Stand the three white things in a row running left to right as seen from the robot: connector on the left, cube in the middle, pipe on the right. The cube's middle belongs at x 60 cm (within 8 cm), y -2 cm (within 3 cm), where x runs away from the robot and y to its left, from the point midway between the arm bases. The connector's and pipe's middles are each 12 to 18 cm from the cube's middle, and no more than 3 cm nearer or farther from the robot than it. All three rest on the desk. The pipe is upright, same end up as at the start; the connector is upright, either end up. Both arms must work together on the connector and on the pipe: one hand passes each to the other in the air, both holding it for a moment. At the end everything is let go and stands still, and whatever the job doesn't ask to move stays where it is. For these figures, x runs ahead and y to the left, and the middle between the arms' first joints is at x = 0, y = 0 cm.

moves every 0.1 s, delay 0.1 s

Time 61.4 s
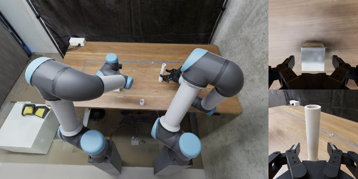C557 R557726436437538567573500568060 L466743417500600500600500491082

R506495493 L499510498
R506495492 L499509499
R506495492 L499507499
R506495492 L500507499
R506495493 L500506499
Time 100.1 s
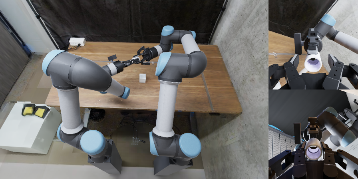C557 R502684428417491446534570437031 L504682429583509554544430444065

L502501501500500499460
L501501501500500499460
L501500501500500499460
hold
L500500500500500500460
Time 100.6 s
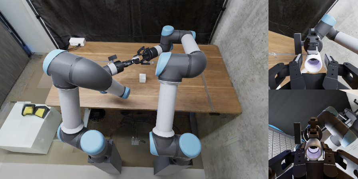C557 R502684428417491446534570437031 L505683429583509554544429444042

L500500500500500500465
L500499500500500500469
L500499500500500500469
L500499500500500500469
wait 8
R500500500500500500529
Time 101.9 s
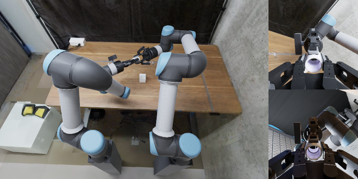C557 R502684428417491446534570437031 L505683429583509554544429445031

R500500500500500500529
R500500500500500500529
R500500500500500500529
R500500500500500500529
R500500500500500500515
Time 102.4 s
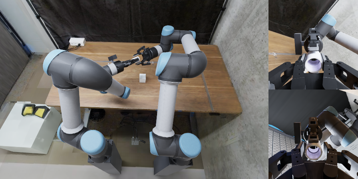C557 R502684428417491446534570437052 L505683429583509554544429445031

hold
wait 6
R505500504 L500501500
R510501507 L500502500500500501490
R512501509 L500502500
R516502511 L499505501499501503490
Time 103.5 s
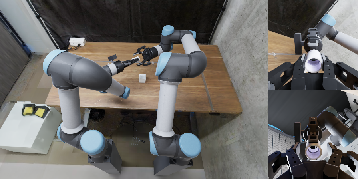C557 R503684429417491446534570437060 L505683429583509554544429444031

R518502512 L497508501498501505490
R520502513 L496510502496501506490
R521503514 L495512502496501508490
R520503513 L495512502496501507490
R516502510 L494515502495501510490
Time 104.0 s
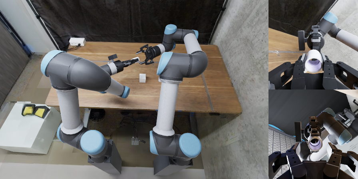C557 R508684432417491445534570437060 L504685430583514554547430446031

R512502508 L493519503494501511490
R509501505 L491522503492501513490
R507501504 L491522503492501514490
R505501503 L490523503492502514490
R504501502 L490524503492502515490
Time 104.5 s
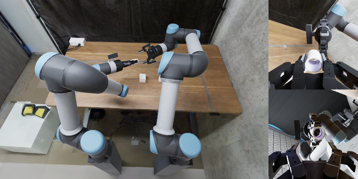C557 R512684434417491445534570437060 L502690431581527551554433449031

R503501501 L489525503491502515490
R502501501 L490524504492502515490
L490523504492501515490
L489523504492501515490
L489523504492501515490
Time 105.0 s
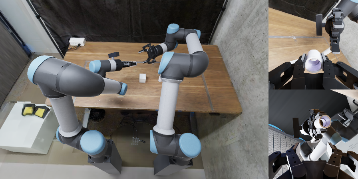C557 R512684435417491445534570437060 L500697432577544547564438454031

L489523504492502515490
L489523504492502515490
L489523504492502515490
L489523504492502515490
L490522504492501515490
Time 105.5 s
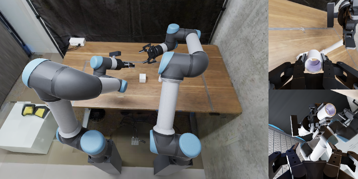C557 R512685435417491446534570437060 L497704433569559541572445457031

L490523504492501515490
L490523504492501515490
L490523504491502515490
L491522504492502515490
L491522504492502515490
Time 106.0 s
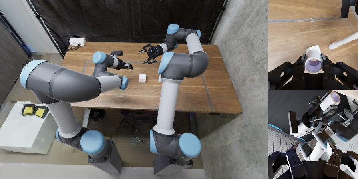C557 R512685435417491446534570437060 L494711434559573535580454461031

L491522504492502515490
L490523504492502515490
L490522504492502515490
L490523504491502515490
L490524504491502515490
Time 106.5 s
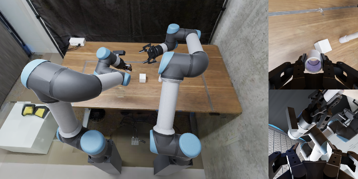C557 R512685435417491446534570437060 L491717436548583528585464463031

L490525504491502515490
L490525503492502515490
L490525503492502515490
L490525503491502515490
L490525504491502516490
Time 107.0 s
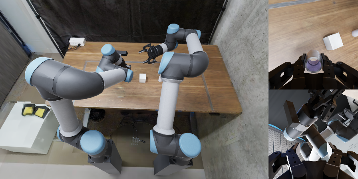C557 R512685435417491446534570437060 L488723437535592520589474464031

L491525504491502515490
L491525504491502515490
L490525504491502515490
L490525503491502516490
L490524503492502515490
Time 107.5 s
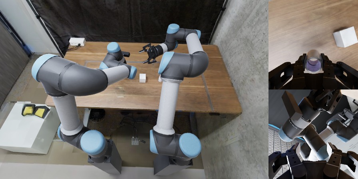C557 R512685435417491446534570437060 L485730438520597511592485464031

L491525503493501513490
L493526502494501512490
L494527502494501510490
L494527502494501509490
L495525502495501508490
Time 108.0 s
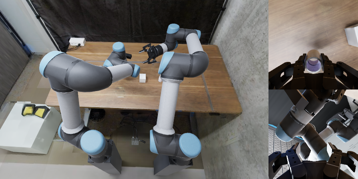C557 R512685435417491446534570437060 L482737439507600504593495463031

L496526501496501506490
L497526501497501505490
L498527500498501503490
L499524500
L499519500
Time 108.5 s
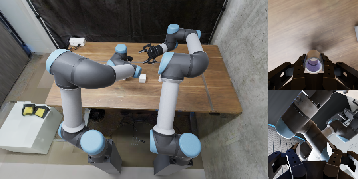C557 R512685435417491446534570437060 L481743440501600501593499463031

L499515499
L499511499
L499509499
L499507499499500501529
L499506499499500501529
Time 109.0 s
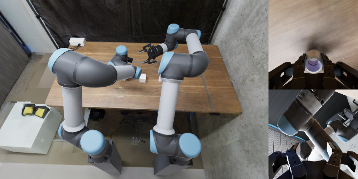C557 R512685435417491446534570437060 L481747440501600500593500462031

L499505499499500501529
L500504499499500501529
L500504499499500501522
L500504499500500500507
L500504499
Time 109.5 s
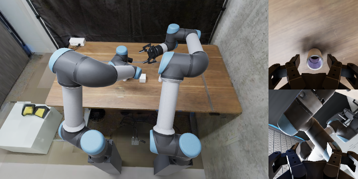C557 R512685435417491446534570437060 L481747440500600500593500462060

L500504499
L500503499
L500503499
L500503499
L500503499
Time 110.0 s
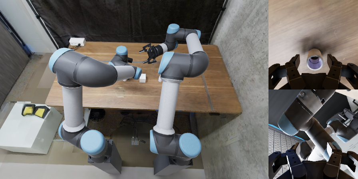C557 R512685435417491446534570437060 L481747440500600501593500462060

L500503499
L500497498
L500490499
L500486499
L500480499
L500477500
L500476501
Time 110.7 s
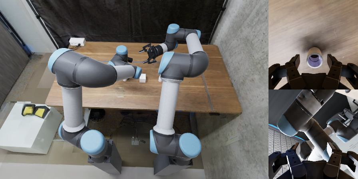C557 R512685435417491446534570437060 L481745439500600500593500462060

L501476501
L501477501
L501478501
L501479501
L501480501
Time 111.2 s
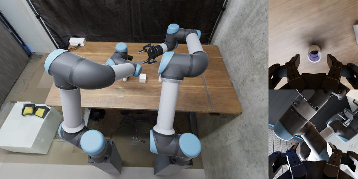C557 R512685435417491446534570437060 L481740439500600500593500462060

L501482501
L501483502
L500485502
L500486502
L500487501
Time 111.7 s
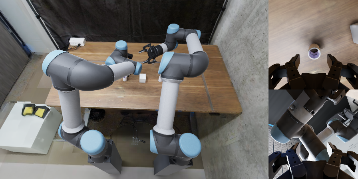C557 R512685435417491446534570437060 L481736439500600500593500462060

L500487501
L500488501
L500489501
L500489501
L500490501
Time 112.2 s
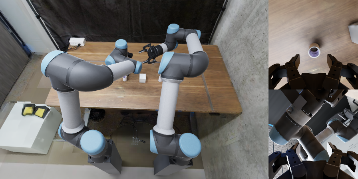C557 R512685435417491446534570437060 L481734439500600500593500462060

L500490501
L500491501
L500491501
L500491501
L501491501
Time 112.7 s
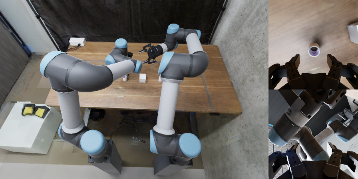C557 R512685435417491446534570437060 L481732439500600500593500462060

L501491501
L500491502
L500491502
L500491501
L500492501
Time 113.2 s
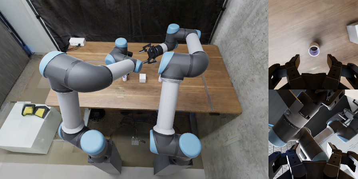C557 R512685435417491446534570437060 L481731439500600500593500462060

L500493501
L500494501
L500494501
L500495501
L500496501
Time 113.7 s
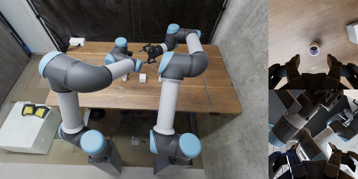C557 R512685435417491446534570437060 L481730439500600500593500462060

L500497501
hold
hold
hold
hold
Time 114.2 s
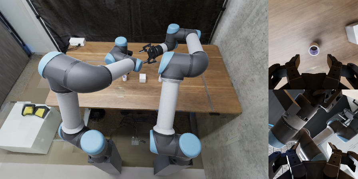C557 R512685435417491446534570437060 L481729440500600500593500462060

hold
hold
hold
hold
hold
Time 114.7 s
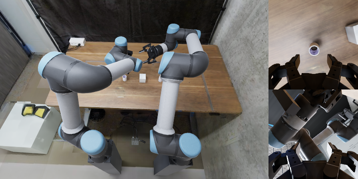C557 R512685435417491446534570437060 L481729440500600500593500462060

hold
hold
hold
hold
hold
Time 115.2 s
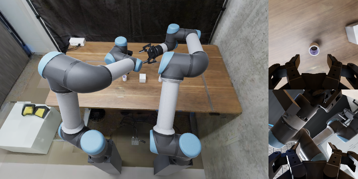C557 R512685435417491446534570437060 L481729440500600500593500462060

hold
hold
hold
hold
hold
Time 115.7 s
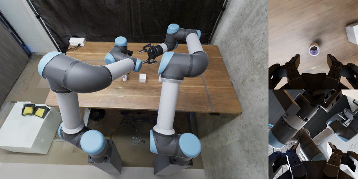C557 R512685435417491446534570437060 L481729440500600500593500462060

done
